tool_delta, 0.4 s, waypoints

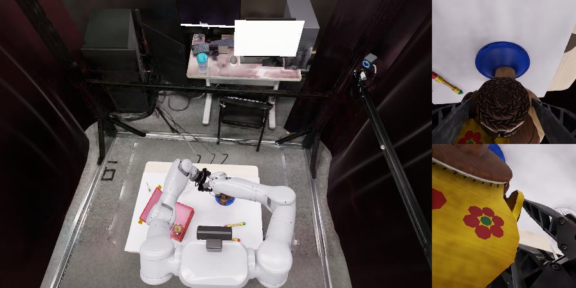R -25 1305 576, -14 90 42, -95 0 -32, 11. L -28 1356 577, 64 75 -12, 19 0 98, 69. Camera 1518, -1 84 54, 100 1 0

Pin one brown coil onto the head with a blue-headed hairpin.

R501500503500500500489 L500500500500500500499
